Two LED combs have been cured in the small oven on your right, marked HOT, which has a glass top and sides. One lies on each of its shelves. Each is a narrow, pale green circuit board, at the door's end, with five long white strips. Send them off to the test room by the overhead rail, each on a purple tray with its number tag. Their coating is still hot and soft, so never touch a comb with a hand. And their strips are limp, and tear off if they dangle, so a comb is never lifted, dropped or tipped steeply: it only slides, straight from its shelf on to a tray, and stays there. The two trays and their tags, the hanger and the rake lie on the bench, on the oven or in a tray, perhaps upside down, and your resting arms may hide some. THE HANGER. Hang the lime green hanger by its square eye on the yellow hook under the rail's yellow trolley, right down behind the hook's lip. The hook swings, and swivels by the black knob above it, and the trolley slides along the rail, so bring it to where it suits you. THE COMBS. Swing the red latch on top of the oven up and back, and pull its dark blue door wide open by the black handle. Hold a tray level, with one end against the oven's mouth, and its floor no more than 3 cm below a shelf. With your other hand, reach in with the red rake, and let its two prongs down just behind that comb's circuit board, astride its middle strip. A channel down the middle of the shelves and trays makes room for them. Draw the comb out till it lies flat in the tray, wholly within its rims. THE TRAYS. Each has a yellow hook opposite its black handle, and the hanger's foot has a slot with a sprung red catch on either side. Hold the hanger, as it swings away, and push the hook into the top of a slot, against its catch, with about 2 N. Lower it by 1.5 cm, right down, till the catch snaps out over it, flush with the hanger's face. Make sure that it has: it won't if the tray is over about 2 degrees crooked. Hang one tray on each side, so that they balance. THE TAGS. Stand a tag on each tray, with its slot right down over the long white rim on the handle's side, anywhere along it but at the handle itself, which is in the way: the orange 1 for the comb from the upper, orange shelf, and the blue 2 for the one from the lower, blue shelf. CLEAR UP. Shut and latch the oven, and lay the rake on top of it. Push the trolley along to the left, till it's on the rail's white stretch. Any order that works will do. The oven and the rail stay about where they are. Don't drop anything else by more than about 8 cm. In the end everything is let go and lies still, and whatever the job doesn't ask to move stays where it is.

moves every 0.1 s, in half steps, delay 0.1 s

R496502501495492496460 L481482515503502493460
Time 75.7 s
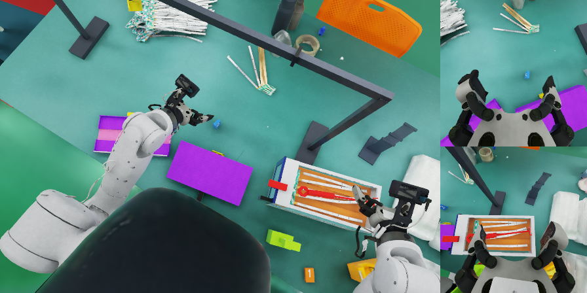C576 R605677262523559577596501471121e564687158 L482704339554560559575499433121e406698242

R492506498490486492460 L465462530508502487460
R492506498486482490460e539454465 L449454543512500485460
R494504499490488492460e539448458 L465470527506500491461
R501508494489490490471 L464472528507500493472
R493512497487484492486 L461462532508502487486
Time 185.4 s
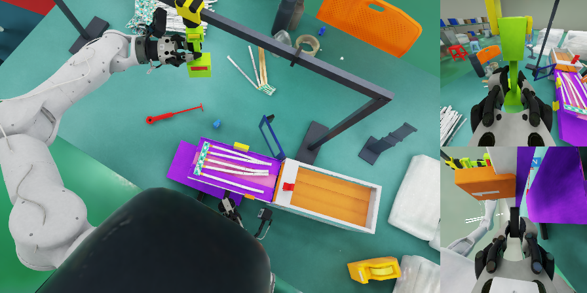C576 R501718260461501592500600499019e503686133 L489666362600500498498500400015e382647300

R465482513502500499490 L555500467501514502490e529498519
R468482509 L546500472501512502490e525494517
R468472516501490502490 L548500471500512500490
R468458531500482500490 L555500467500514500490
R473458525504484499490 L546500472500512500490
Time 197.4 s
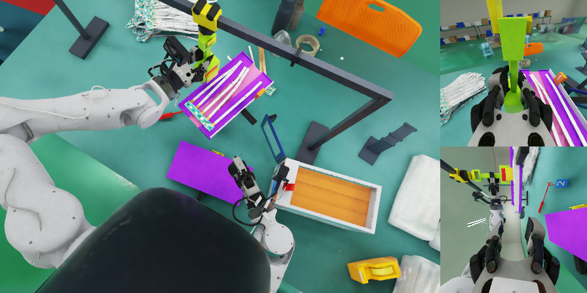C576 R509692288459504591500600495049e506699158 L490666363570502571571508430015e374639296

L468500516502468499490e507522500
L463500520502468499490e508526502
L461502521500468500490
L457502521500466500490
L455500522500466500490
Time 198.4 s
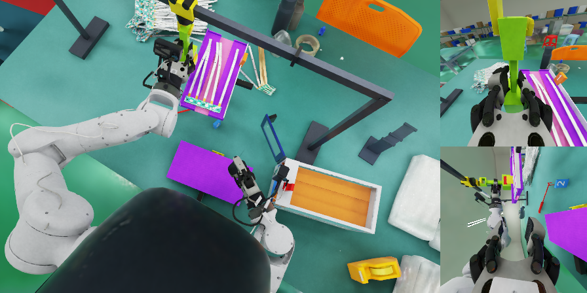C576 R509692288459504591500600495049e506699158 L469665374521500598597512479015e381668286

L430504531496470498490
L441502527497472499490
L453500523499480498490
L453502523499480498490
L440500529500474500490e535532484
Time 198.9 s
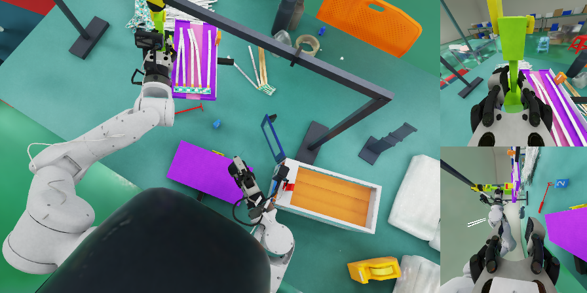C576 R509692288459504591500600495049e506699158 L455665380500500600599511500015e387679279

L453502523499480498490e533532481
L452502522499478498490
L439502528500472500490
L454500525500480500490e535522491
L456502524499480498490e541524490
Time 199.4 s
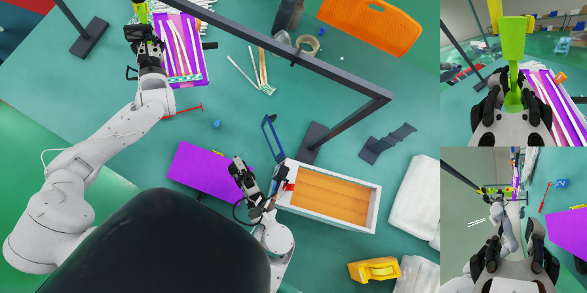C576 R509692288459504591500600495049e506699158 L442665386480499598597512520015e394684277

L447502525498476497490
L450502523496480498490
L462502518497484499490e542518492
L466502517500484500490e553524487
L465504516499484496490
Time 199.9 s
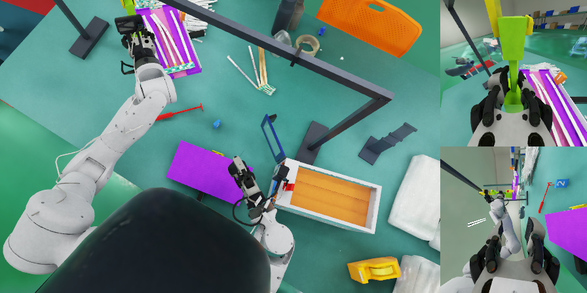C576 R509692288459504591500600495049e506699158 L432665391464499593592512536015e403688276

L471504514499488498490
L479502511499490498490e539512491
L485502510499494498490e550516484
L487504506498494497490
L483504506499492498490
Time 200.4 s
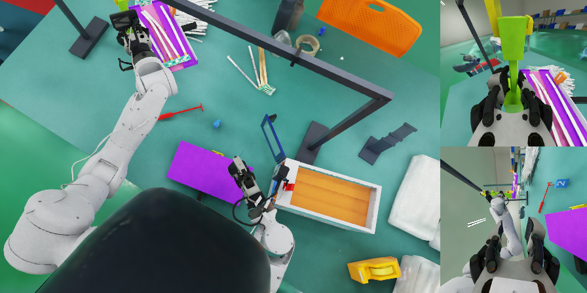C576 R509692288459504591500600495049e506699158 L427665393457500590589512543015e413691274

L486504507499492498490e542506494
L486504507499492498490e553508489
L487504506498492497490
L491504504499496498540
L497504502499498498540e513500498
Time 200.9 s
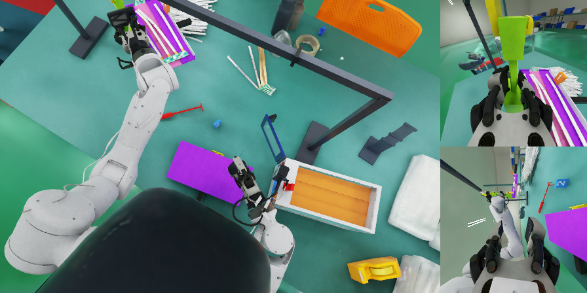C576 R509692288459504591500600495049e506699158 L424665394452500587587512548022e419692273

L498500501499500498533e512502497
L499498503499500498513
L497494502
L498496501
hold
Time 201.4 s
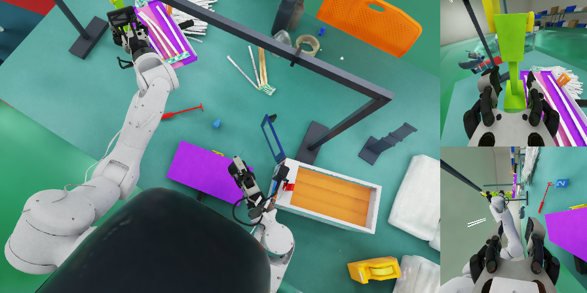C576 R509692288459504591500600495049e506699158 L424666394451501587587512548054e421692273

hold
hold
hold
hold
hold
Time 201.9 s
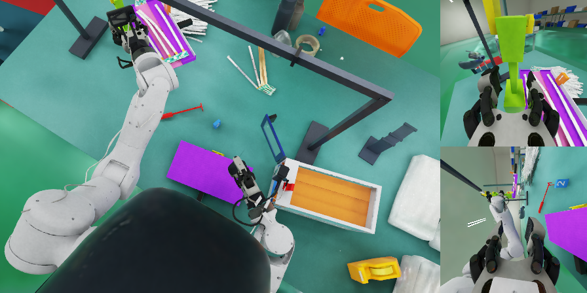C576 R509692288459504591500600495049e506699158 L424666394451501587587512548054e421692273

hold
hold
hold
hold
hold
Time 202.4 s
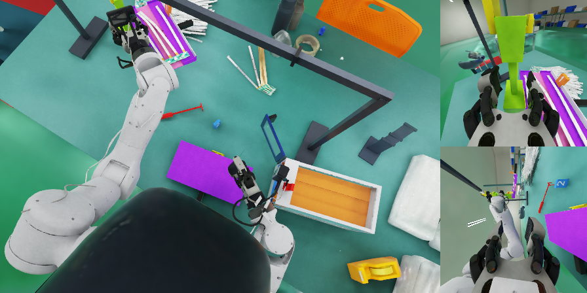C576 R509692288459504591500600495049e506699158 L424666394451501587587512548054e421692273

hold
hold
hold
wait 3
R498498504503498491500 L514500474
R495496508506496480500 L528502448501500502500
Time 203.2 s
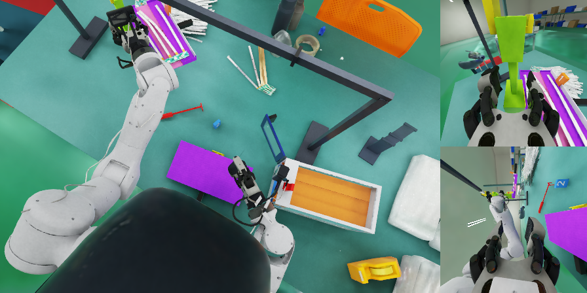C576 R509692288459505591502600495049e507700159 L424665393451501587586512549054e422693270

R492488513508494476500 L540504433e535524437
R492484510508494483500 L527506456e542516447
R493482512510492479500 L519516456504512507500
R491482515513490468500 L517520446511522517500
R492482513509494477500 L513524458507516514500e473518434
